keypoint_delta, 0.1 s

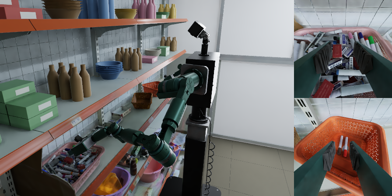R 161 646 2245, -72 58 39, 48 1 88, 28. L -380 641 966, -76 59 28, 34 0 94, 40. Camera 779, 0 34 94, 100 0 0

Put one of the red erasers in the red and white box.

R500500500498500496502500504 L499500496501500504499500495
